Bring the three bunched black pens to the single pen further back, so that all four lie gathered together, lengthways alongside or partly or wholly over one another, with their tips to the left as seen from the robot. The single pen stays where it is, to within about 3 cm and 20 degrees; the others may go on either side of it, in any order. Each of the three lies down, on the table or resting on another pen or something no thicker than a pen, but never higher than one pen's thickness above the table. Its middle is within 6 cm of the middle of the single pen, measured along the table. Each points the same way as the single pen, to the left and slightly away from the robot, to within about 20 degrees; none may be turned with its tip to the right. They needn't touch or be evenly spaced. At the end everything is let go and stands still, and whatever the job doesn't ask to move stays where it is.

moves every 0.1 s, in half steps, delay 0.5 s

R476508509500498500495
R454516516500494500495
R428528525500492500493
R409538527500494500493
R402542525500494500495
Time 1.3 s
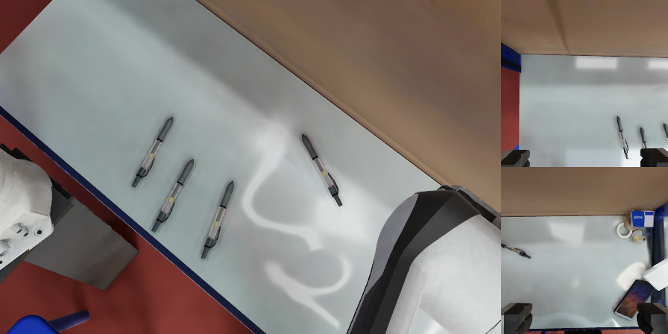C574 R572690275501600500576500435078e497605187 L451690378501600501578500438078e379604287

R423534516503498500493
R426532513504498499493
R425532512504498499493
R414538515504496499493
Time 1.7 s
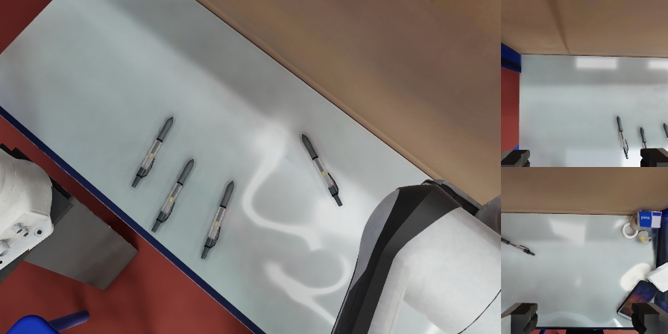C574 R567692278500600500578499438064e497605187 L451690378501600501578500438078e379604287

R431530510504498499493
R431534510503498500500
R429536511503498500495
R420542516503498500493
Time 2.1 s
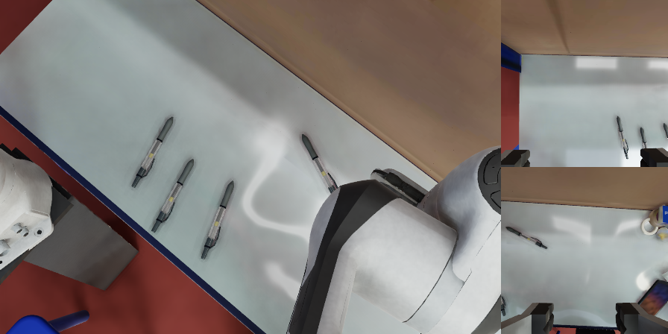C574 R556697283500600499581499441050e498605186 L451690378501600501578500438078e379604287

R413550519502496499500
R411558520500496500500
R415562522498496501500
R419566524497496503500
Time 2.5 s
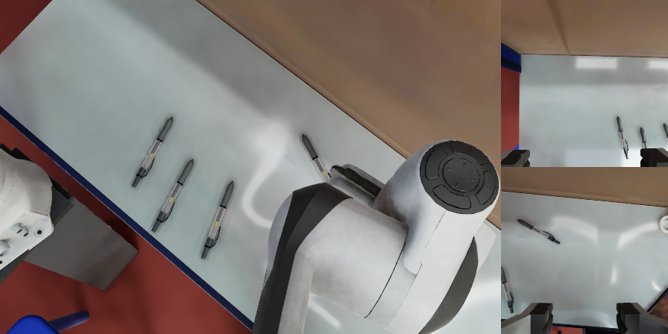C574 R546701285500600499582499443047e499605185 L451690378501600501578500438078e379604287

R420570526495496504500
R423570526497496505500
R423572526497496505500
R423574526495496504500
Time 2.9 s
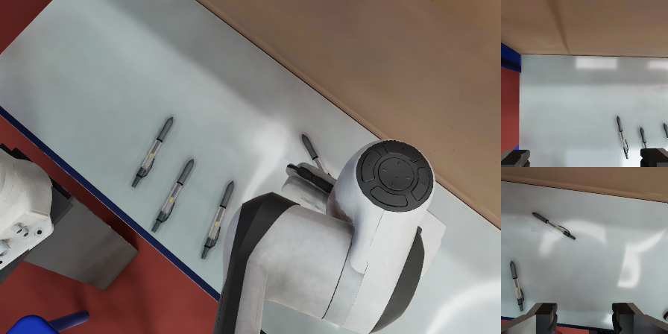C574 R533707289502600502585499447040e500605185 L451690378501600501578500438078e379604287

R426572523495496504500
R423574526495496504500
R422574527495496507500
R426570529495496507500
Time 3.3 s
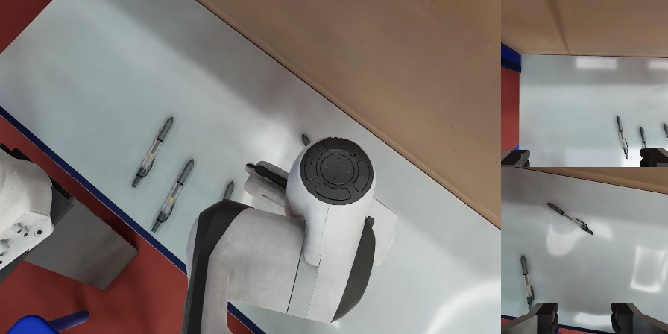C574 R523713292502600502586499450040e502603190 L451690378501600501578500438078e379604287

R427576528495496507500
R427580528494496505500
R433578526495496504500
R436580526495494504500
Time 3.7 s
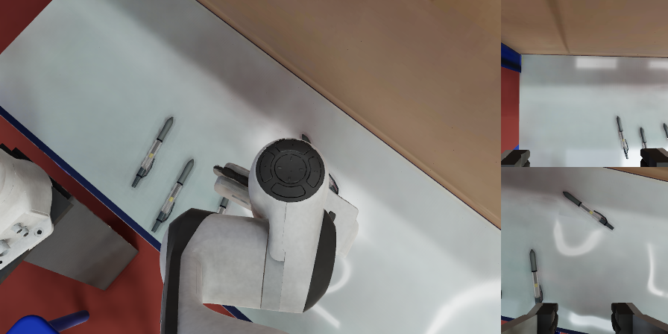C574 R512723295503600502589499454040e506600203 L451690378501600501578500438078e379604287

R445578527494496505500
R450574525494496505500
R459562523495498507500
R465556518495498507500
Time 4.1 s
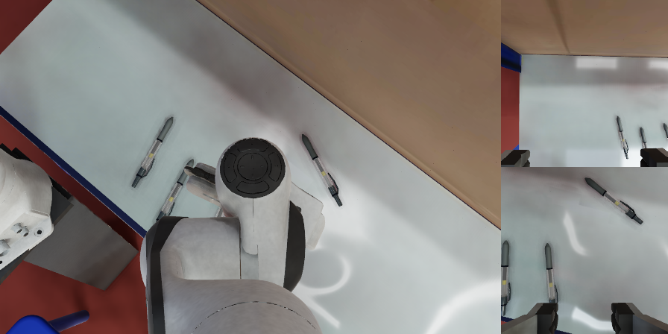C574 R503731298502600502590499457040e508599215 L451690378501600501578500438078e379604287

R474548516497498505500
R479542512
R479536509497498503500
R479532506
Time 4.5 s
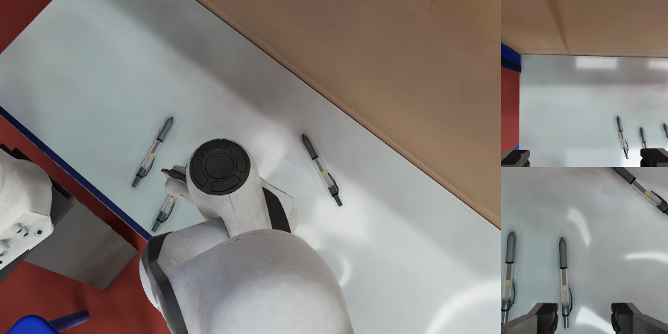C574 R495740301503600502592498461040e512600231 L451690378501600501578500438078e379604287

R482528507
R482528507498498501500
R485528507
R487528506497498503500
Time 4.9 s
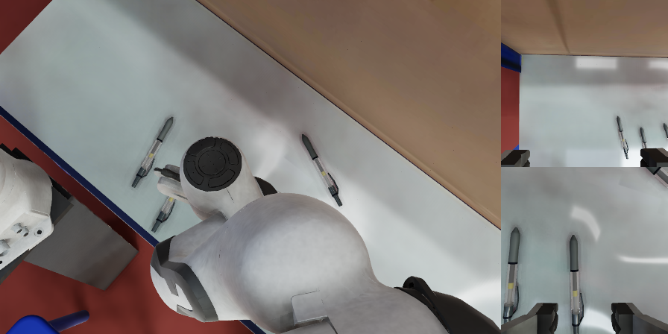C574 R491746303501600501593500463040e517603242 L451690378501600501578500438078e379604287

R488524504
R493520503
R494518502
R497516503
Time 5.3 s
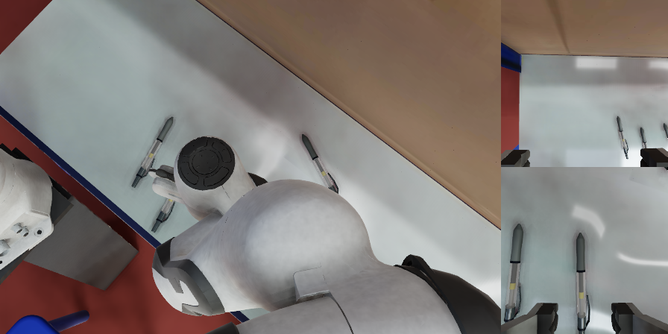C574 R489749304501600501593500464040e517605246 L451690378501600501578500438078e379604287

R497514503
R497514503
R496514501
R496510501
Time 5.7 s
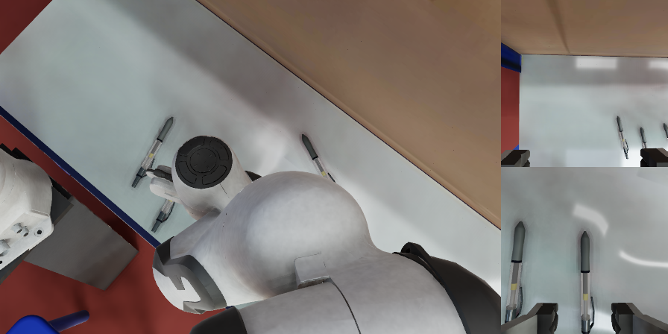C574 R488750304500600500594500465040e517606248 L451690378501600501578500438078e379604287

R496506501
hold
hold
R503496500
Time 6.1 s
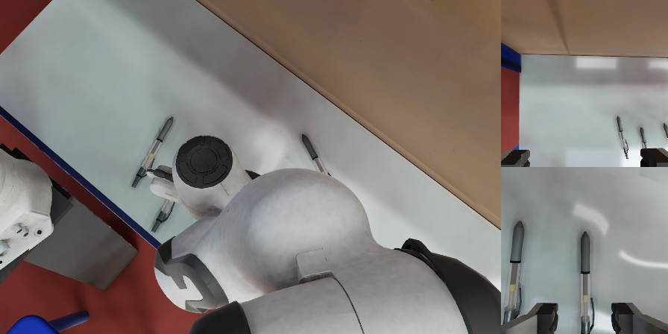C574 R488751304500600500594500465040e518606249 L451690378501600501578500438078e379604287

R502496499
R502496499
R502496499
R502496499
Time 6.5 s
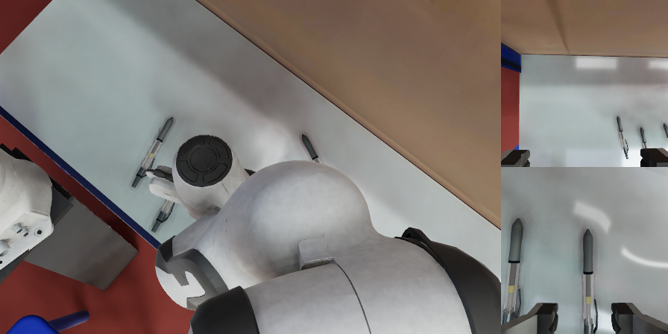C574 R487752304499600499594500465040e518608251 L451690378501600501578500438078e379604287

R502496499
R502496499
R502496499
R504516499
R506532501
R506544501500498500500
R502552499
R497546500
R495544504
R495538507
R496536508
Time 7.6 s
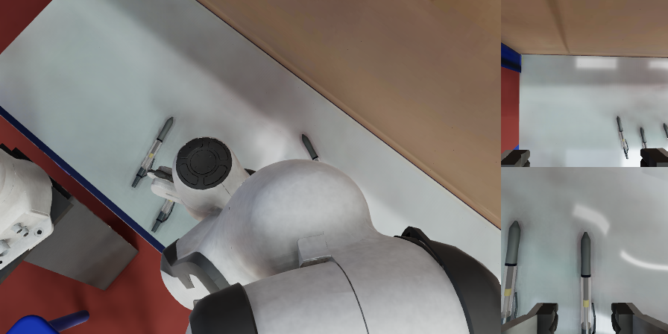C574 R488753305500600501594500465040e518608252 L451690378501600501578500438078e379604287

R497534505
R497530505
R495528504
R497524505
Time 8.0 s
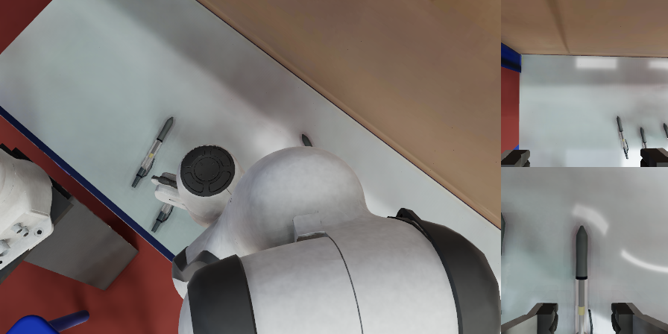C574 R489758304501600501594500466040e517610256 L451690378501600501578500438078e379604287

R497522505
R497522505
R497522505
R495520504
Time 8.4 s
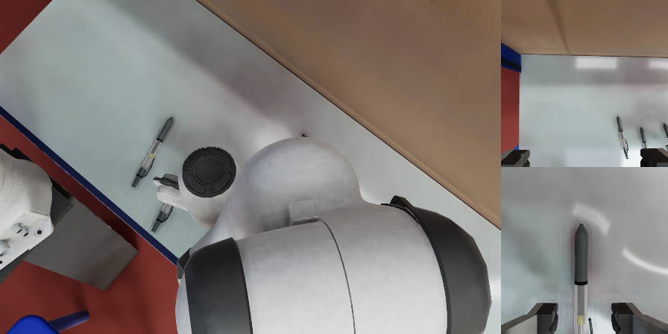C574 R489761304500600500594500466040e516613260 L451690378501600501578500438078e379604287

R495518504
R495516504
R495514504
R497514505
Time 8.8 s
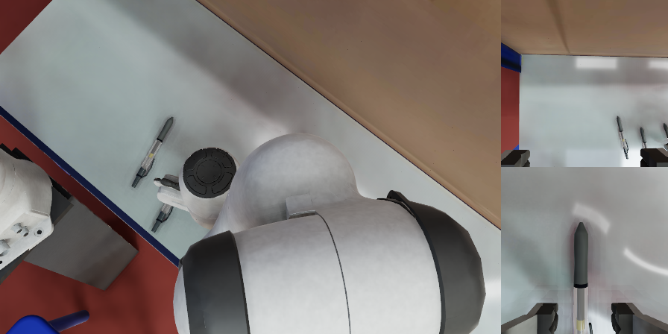C574 R489762304500600500594500466040e516614261 L451690378501600501578500438078e379604287

R497512505
R498510504
R498506501
hold
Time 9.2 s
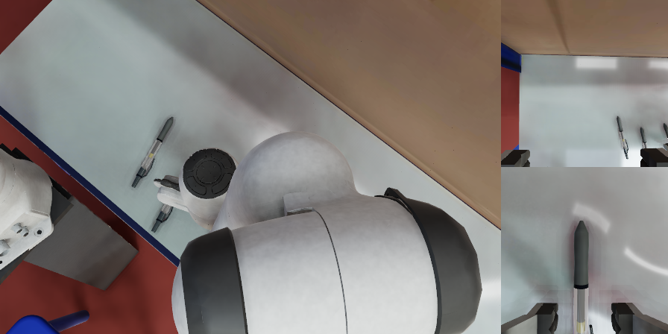C574 R489763304500600500594500466040e515614262 L451690378501600501578500438078e379604287

hold
R500496500
R500496500
R500496500
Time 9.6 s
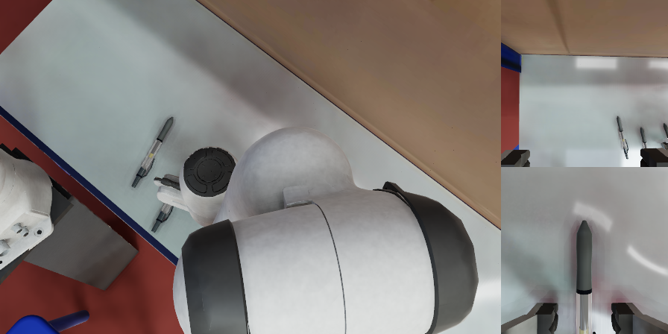C574 R488765304500600500594500466040e515615263 L451690378501600501578500438078e379604287

R500496500
R500496500
R500496500
R500496500
R500496500
R502496499502500499495
R502496499502500499495
R502496499502500499493
R502496499500500500493
R503496500500500500495
R503496500500500500493
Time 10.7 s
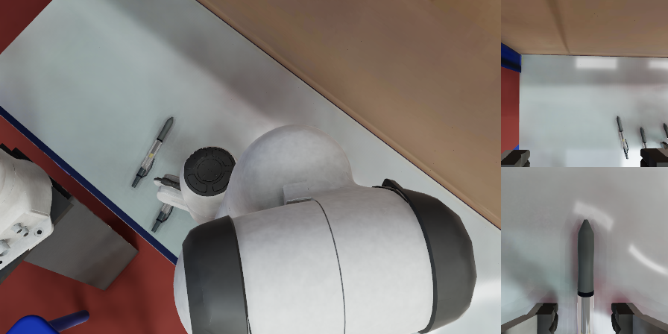C574 R488765305499600499594500466038e515616264 L451690378501600501578500438078e379604287

R503496500500500500493
R503496500500500500493
R503496500500500500495
R502496499500500500495
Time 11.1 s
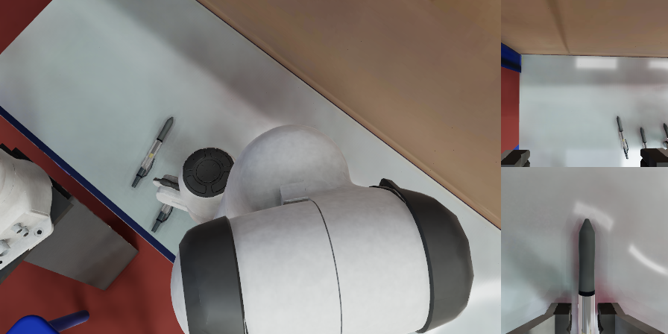C574 R488765305500600500594500466019e515616264 L451690378501600501578500438078e379604287

R503498497499500498495
R502498496499500498495
R502500496499500498495
R502484496499500498506
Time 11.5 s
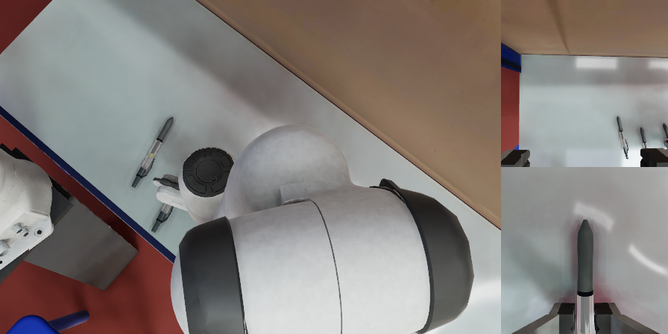C574 R488765305500600500594500466012e515616264 L451690378501600501578500438078e379604287

R502468496
R502446496
R502430496
R518434501500486500500
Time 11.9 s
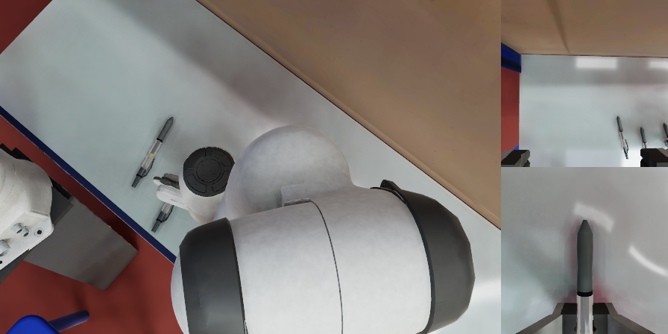C574 R488765305500600500594500466010e515615263 L451690378501600501578500438078e379604287

R534444504500474500500
R558464515500464500500
R574480525498458501500
R580494533498454501500
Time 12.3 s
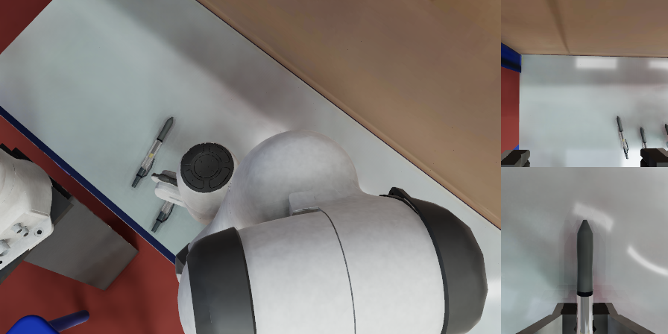C574 R488761306500600500594500465010e517613260 L451690378501600501578500438078e379604287

R580502538498452501500
R576510544498452501500
R571514550498452501500
R545516540497464503500
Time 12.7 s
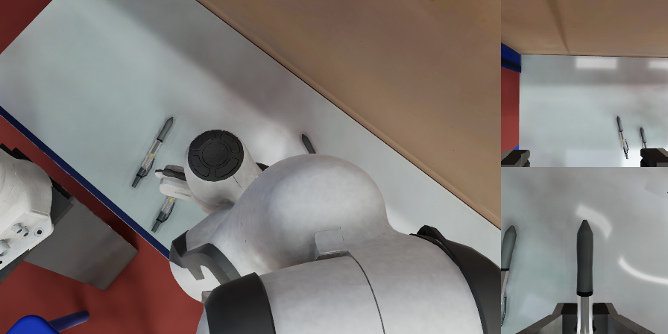C574 R493753308501600501597499477010e521608252 L451690378501600501578500438078e379604287

R540524540498466504500
R531530539497468505500
R530534537497468505500
R522534534495476507500
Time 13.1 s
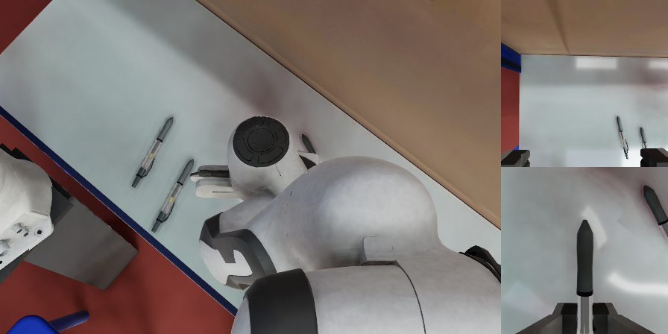C574 R507751312502600501600498500010e526608251 L451690378501600501578500438078e379604287

R518536532497476505500
R514536530498474507500
R511536527498474507500
R511534527497476505500
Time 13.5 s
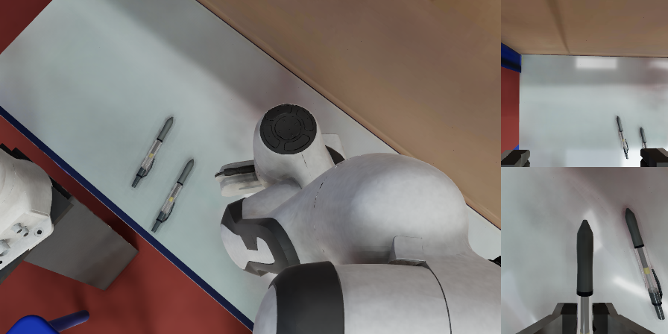C574 R515751315503600501599497515010e530608251 L451690378501600501578500438078e379604287

R510534525497480505500
R507534525497480505500
R506536523498478507500
R505538522498478507500
